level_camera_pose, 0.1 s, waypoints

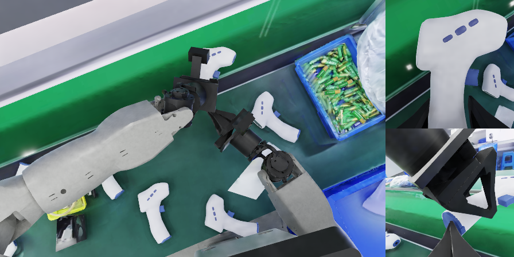R 36 1115 207, -75 3 66, 65 18 74, 0. L 27 1118 265, 28 86 43, 96 -20 -22, 41. Camera 1303, 0 99 14, 100 0 0
R509779302425503566565518574000 L507780316528586543596480478041

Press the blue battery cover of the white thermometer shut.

R510779306427505568568517571000 L507780315529586541595479477000
